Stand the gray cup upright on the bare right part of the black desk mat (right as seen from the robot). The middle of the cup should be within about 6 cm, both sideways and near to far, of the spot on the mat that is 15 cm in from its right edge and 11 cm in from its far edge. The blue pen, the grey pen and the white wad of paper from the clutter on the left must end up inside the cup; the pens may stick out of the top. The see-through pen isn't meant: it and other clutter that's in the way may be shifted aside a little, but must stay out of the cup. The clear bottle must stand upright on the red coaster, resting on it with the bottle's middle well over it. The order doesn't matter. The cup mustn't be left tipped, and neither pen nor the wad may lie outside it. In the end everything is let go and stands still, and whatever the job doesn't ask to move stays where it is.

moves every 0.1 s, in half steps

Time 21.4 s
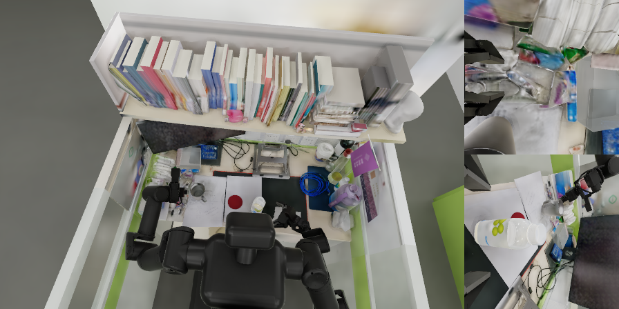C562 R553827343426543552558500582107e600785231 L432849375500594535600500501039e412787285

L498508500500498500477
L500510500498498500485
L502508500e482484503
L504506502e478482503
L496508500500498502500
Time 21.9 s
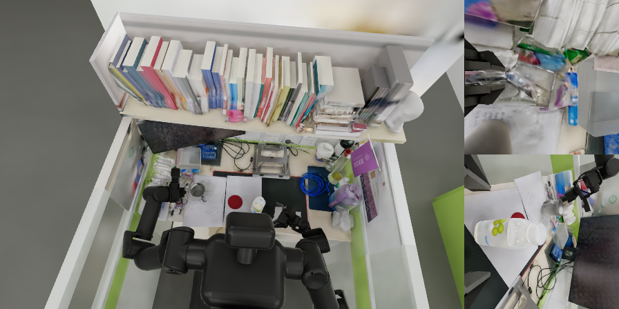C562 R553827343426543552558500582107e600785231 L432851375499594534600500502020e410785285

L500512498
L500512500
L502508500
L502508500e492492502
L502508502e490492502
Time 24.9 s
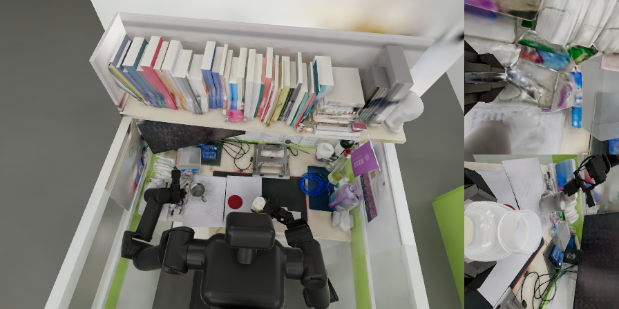C562 R537837356426542552557500582073e593795244 L432853375500594535600499503015e409784284

R500500500500500500460e512496503 L502440504518502499490
R500500500500500500460 L502430504524502501490
R500500500500502500460 L502456500516502501490
R500500500500502502460 L506456500520504499490
R500500500500500502460 L512438503530504499490
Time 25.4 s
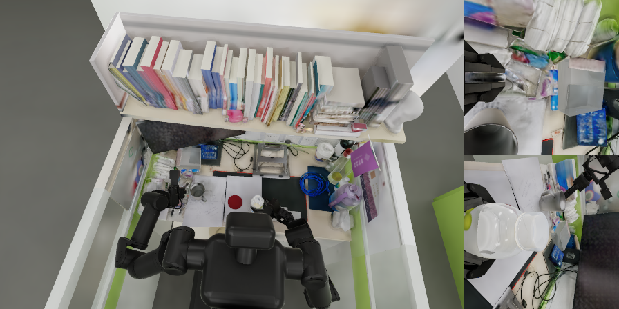C562 R537837356426542552558500582061e594794245 L434839376502585553600498501015e405781274

L506456500520502501490
R498490500 L510460498522504501490
R496480500 L516440503534504498490
R476468509 L524434499536504498490
R461466514 L524438499534504498490
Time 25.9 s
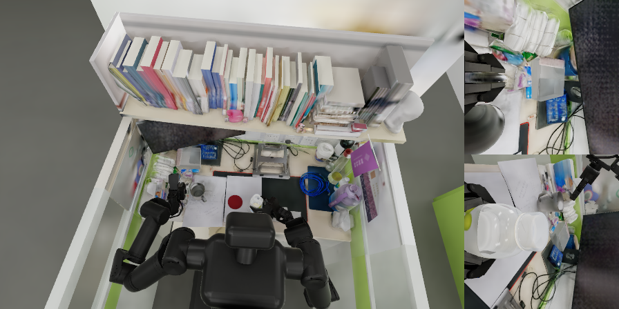C562 R535833357426543552558501582061e594795246 L437824378503567574600498497015e405779261

R441468523e489512529 L532454499530504499490
R433478525e488514537 L536468500528504499490e524508459
R433482523 L540478498522504497490e525510469
R433490523 L544482500522504497490
R435496523 L548484504524504499490
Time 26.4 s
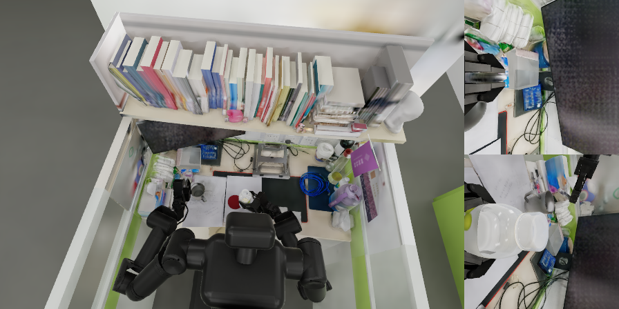C562 R519830362426542552558500582061e589798253 L446815379506546589600499494015e410780252

R443500519 L548494500520504497490
R461498516e501504532 L534498498512502497490
R471506513e511502530 L530498501510502500490
R476512509 L528492505512502499490
R476510507 L528494503512502497490
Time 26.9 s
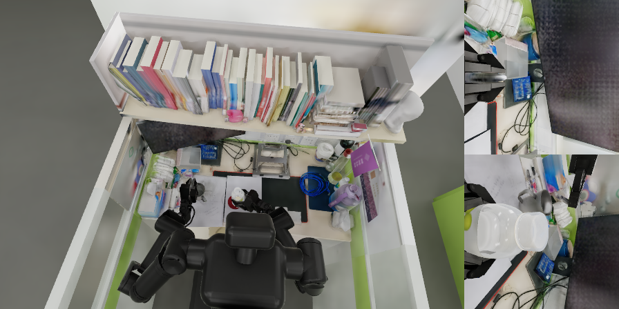C562 R510832365426543552558500582061e587799259 L454813379508534594600499492015e414782251

R480506507 L522494503510502500490
R484504507e511500520 L518498501508502500490
R490504506e517498519 L512496503
R496506504 L510498502504500498490
R496506502 L510494504
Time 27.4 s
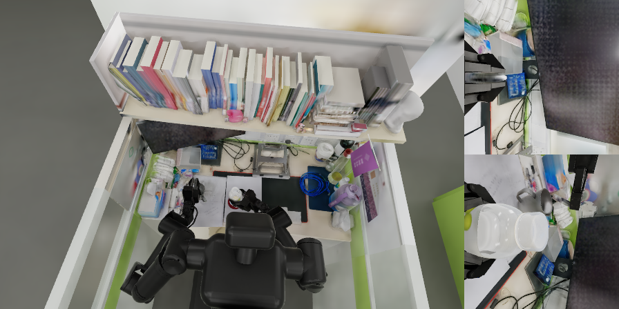C562 R507834366426542552557500582061e588800262 L457812380508529595600499491015e416784250

R496508502 L512498501504502500490
R496508502e513498511 L510496504506502500490
R496506502e517496513 L508498502
L506498502
L504496502
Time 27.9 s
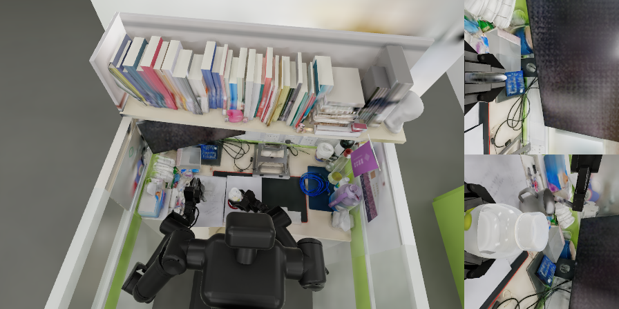C562 R507836366426542552557500582061e590799263 L459812380509527596600499491015e417785250

L502496502
hold
hold
hold
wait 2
R500500500500500500535 L500506500
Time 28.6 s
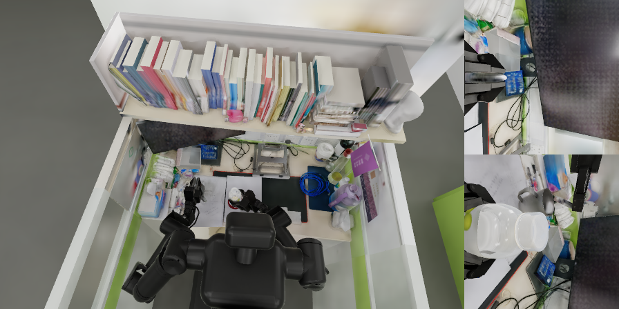C562 R507836367426542552557500582062e590799264 L459812380509526596600499491015e417785251

R500500500500500500535 L500512500
R500500500500500500529 L500530500
R500500500500500500511 L500542500
R510496494 L500554498
R519490487e528492493 L500558500500500502490
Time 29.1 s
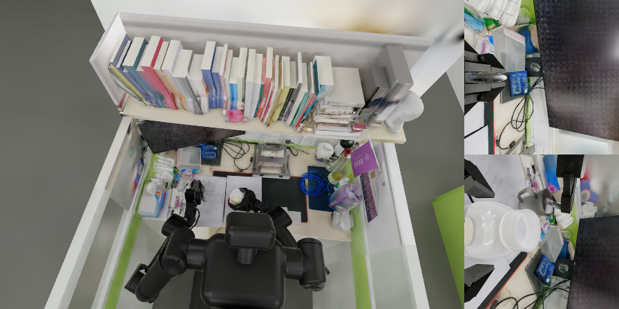C562 R508835366425541552557500582094e591799263 L459821380509526596600500491015e419787251

R537482474498500498507e541486478 L500552500
R550476466498500498507 L502544500
R539480472500500500505 L500528500
R543484474500500500506 L500518498
R553478468500500500505 L500512500e512506497
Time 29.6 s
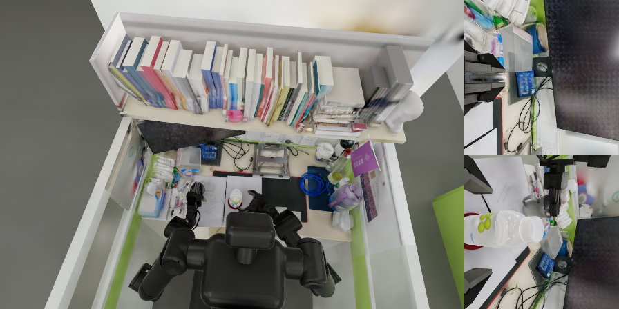C562 R519829359426542552557500582103e601794256 L459829380509526596600500490015e422789252

R563476467 L500514500e514506497
R539486478 L498510500
R541486482 L498506500
R553480476 L498504500
R567480473 L498504500
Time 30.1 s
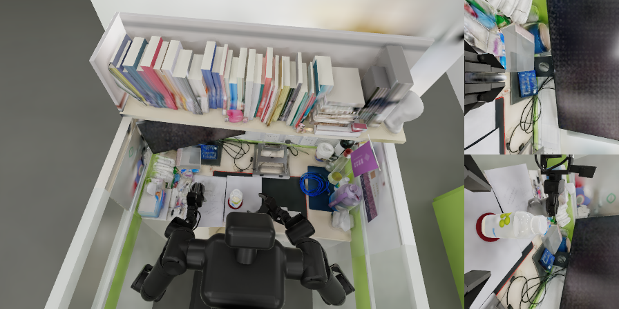C562 R532824353426542552557500582105e610788248 L459830380509526596600500491015e424790251

R543490482
R543490482 L500502500500500500517
R555482475 L500502500500500500517
R567482475 L500502500500500500513
R543490484e511478471
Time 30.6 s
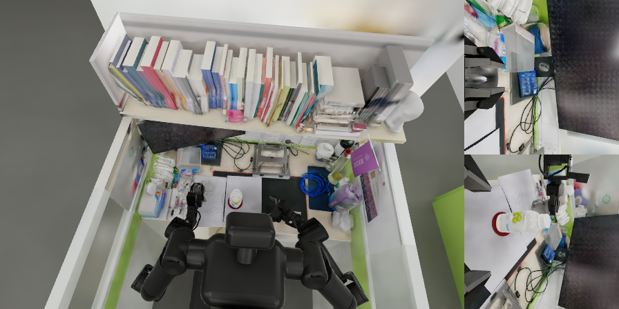C562 R545820349426542552557500582105e617779241 L459831380509526596600500491030e424790251

R543488482e507478472 L500494500
R555480477 L500488500498502504500
R567482475 L500484500498502506500
R543490482 L498490500
R543490482 L498488504498502508500
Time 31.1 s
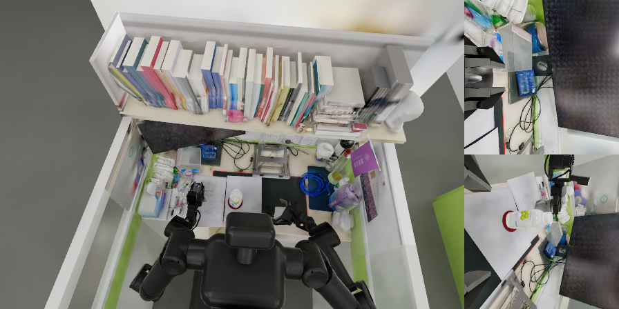C562 R557815344426542552558500582105e620773234 L460828380509527596599503489030e422789252

R555482475 L496484508497504514500
R569482475 L497476512499506516500
R545492482 L496482508498504510500
R545492484 L497488516497506516500
R557484477 L495492526495510524500
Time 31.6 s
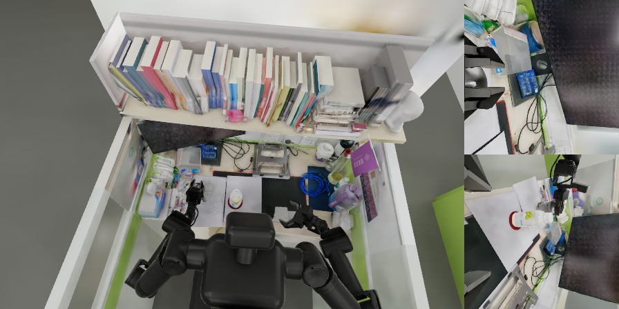C562 R570811339425542552557500582105e621766228 L459826383510532594597517484030e417787256

R551490482 L497486524497508520500
R535494486 L499494526495510522500
R528494489 L500502534493512530500
R518498493e492502490 L498500542495514532500
R506502496e492506494 L500500542493514532500
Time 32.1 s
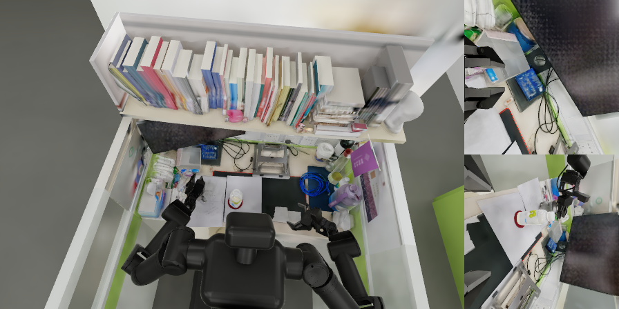C562 R577809336426542552557500582105e620763224 L458826391511541591588539472030e411786269

L496504540494514534500
L498500542494514534500
L496506538491514532500
L496504538489516531500
L493512530485516529500
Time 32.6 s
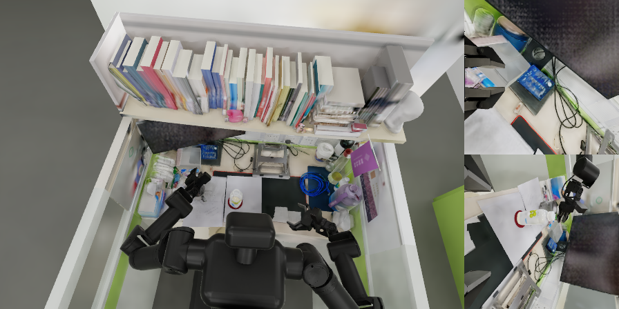C562 R577809336426542552558500582105e620764224 L457829400509552585568559456030e407782285

L493514526483516525500
L493520520479516523500
L489520519479516521500
L489522519479518521500
L487524519477518523500
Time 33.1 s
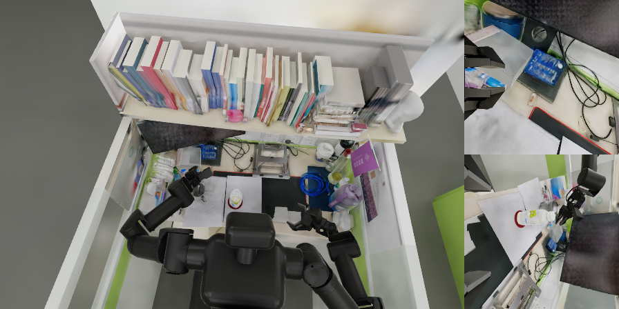C562 R577809336426542552558500582105e620764224 L456836404510570570547559434030e406776300

L489522519475516521500
L489520519477516521500
L487522519477518521500
L487524517477518521500
L489522519479516521500
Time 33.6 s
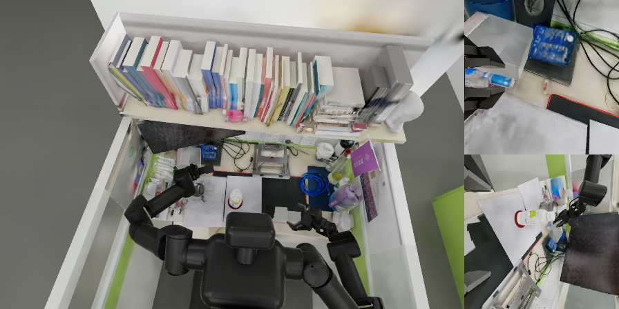C562 R577809336426542552558500582105e620764224 L453842407505586550525548416030e408770314

L495522518481514519500
L497516514487510513500
L499514512490508508500
L498514508490506508500
L498512508492504506500
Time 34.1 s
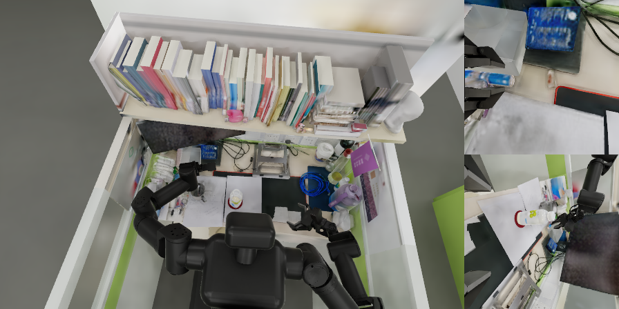C562 R577809336426542552558500582105e620764224 L453847410500592539513539409030e413768322

L498510508494504506500
L496508506494504506500
L500508506496504504500
L500508506496504504500
L500508504496504504500
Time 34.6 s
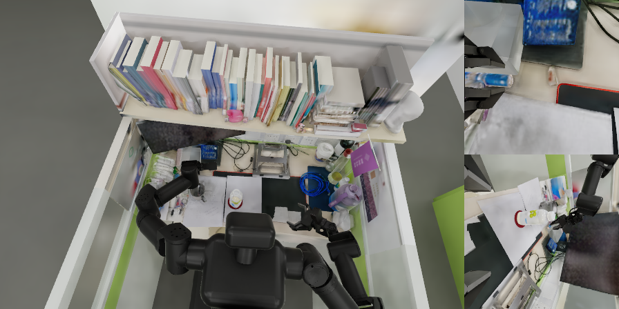C562 R577809336426542552558500582105e620764224 L453849411498594535508535407030e416768325

L500504504
hold
hold
hold
L498504500
L496508500
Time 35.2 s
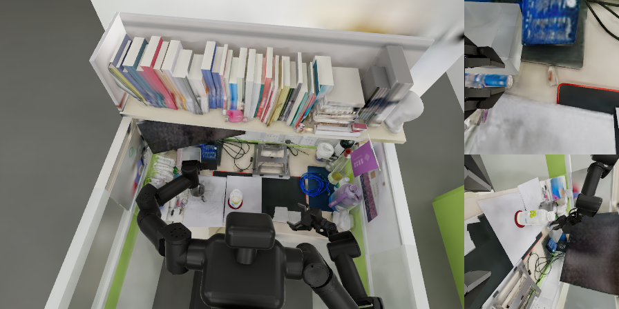C562 R577809336426542552558500582105e620764224 L453850412497594535507535407030e416768325

L496510500500502500500
L498510498
L496512498498502500500
L496514498
L496514498500502500500
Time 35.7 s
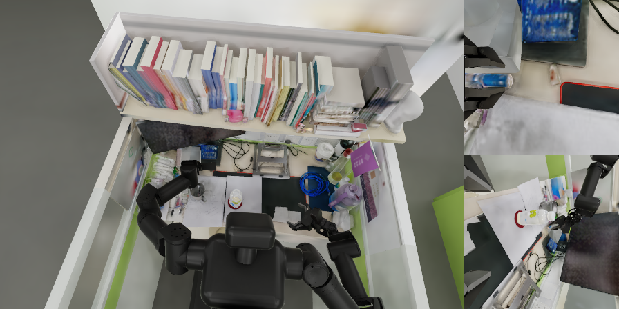C562 R577809336426542552558500582105e620764224 L452852412498594535505535406030e417768325

L498514498
L496514496498502498500
L496514496498504498500
L494512498
L494512498
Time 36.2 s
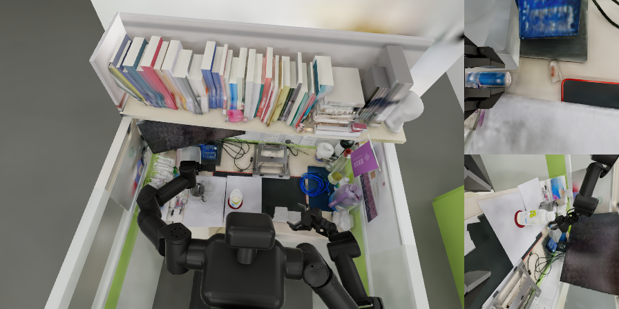C562 R577809336426542552558500582105e620764224 L451855412499594534503534406030e417769325

L496512498
L498514498
L498512498
L498512498
L500510498
